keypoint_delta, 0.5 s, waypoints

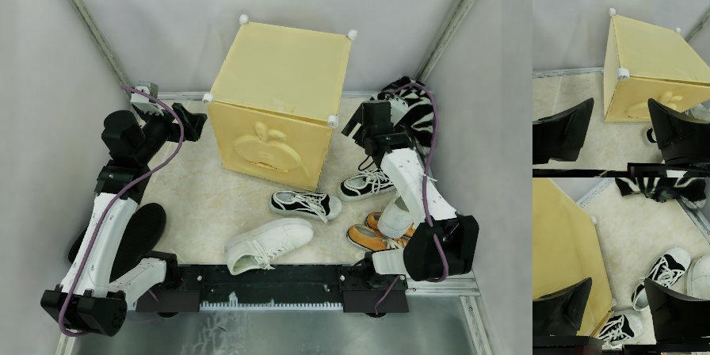R 286 725 552, 26 61 75, 84 25 -49, 86. L -211 565 506, 39 7 92, 90 -26 -36, 86. Camera 945, -2 87 49, 100 2 0

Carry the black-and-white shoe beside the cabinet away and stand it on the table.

R548528512509590424442573350
